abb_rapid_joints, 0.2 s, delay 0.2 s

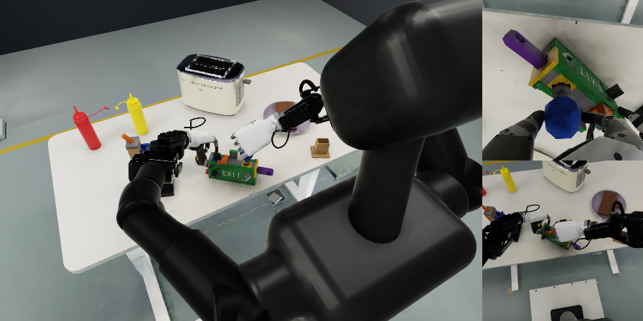R joints 107 -23 -39 82 -120 -30 11, 436 -37 124, 30 7 -95, -9 100 4, 35, tips -21 114 186, -22 169 203, -34 117 152, -55 123 145, -76 129 139. L joints -80 17 14 -45 79 -8 -29, 506 49 75, -33 -32 -89, 69 -72 0, 46, tips 20 124 171, 22 203 183, 30 145 130, 52 150 125, 74 154 119. Camera -105 274 811, 58 -31 -75, -47 -88 0
T_ROB_R: MoveAbsJ [106.8,-23.3,-38.6,81.8,-119.9,-29.6,11.4], vmax, fine, tool0;
T_ROB_R: g_MoveTo 35.1;
T_ROB_R: Set_thumb [-21.0,113.6,185.7];
T_ROB_R: Set_index [-21.5,169.2,203.1];
T_ROB_R: Set_middle [-33.8,117.4,151.8];
T_ROB_R: Set_ring [-54.9,123.2,145.2];
T_ROB_R: Set_little [-76.0,129.3,139.4];
T_ROB_L: MoveAbsJ [-79.9,16.9,14.2,-45.1,78.6,-7.5,-29.0], vmax, fine, tool0;
T_ROB_L: g_MoveTo 45.7;
T_ROB_L: Set_thumb [20.1,123.6,171.1];
T_ROB_L: Set_index [21.8,203.1,183.0];
T_ROB_L: Set_middle [30.3,145.3,130.4];
T_ROB_L: Set_ring [52.2,150.1,124.8];
T_ROB_L: Set_little [73.5,154.0,119.1];

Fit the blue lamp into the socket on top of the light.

T_ROB_R: MoveAbsJ [102.8,-23.9,-34.9,81.2,-123.5,-27.9,11.2], vmax, fine, tool0;
T_ROB_R: g_MoveTo 0.0;
T_ROB_R: Set_index [-21.5,169.1,203.1];
T_ROB_L: MoveAbsJ [-79.9,16.9,14.2,-45.0,78.7,-7.6,-29.0], vmax, fine, tool0;
T_ROB_L: g_MoveTo 0.0;
T_ROB_L: Set_thumb [20.1,123.5,171.1];
T_ROB_L: Set_index [21.7,203.8,182.9];
T_ROB_L: Set_little [73.5,154.0,119.0];
